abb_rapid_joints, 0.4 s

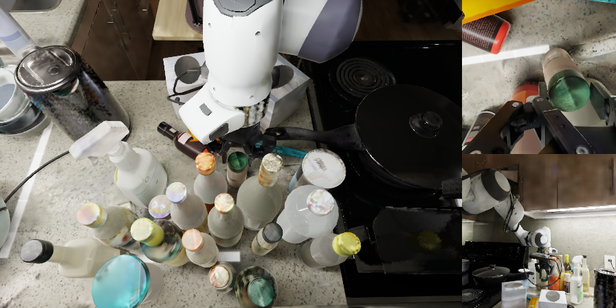R joints 20 39 -29 -91 23 128 -8, 711 -42 114, 6 0 -100, 13 99 1, 49. Camera 936 -54 592, -45 0 -90, 0 100 0
MoveAbsJ [20.0,39.0,-28.7,-90.7,23.3,128.5,-7.7], vmax, fine, tool0;
g_MoveTo 49.3;

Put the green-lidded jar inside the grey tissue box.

MoveAbsJ [20.4,40.0,-29.3,-89.7,23.1,127.8,-7.1], vmax, fine, tool0;
g_MoveTo 49.8;
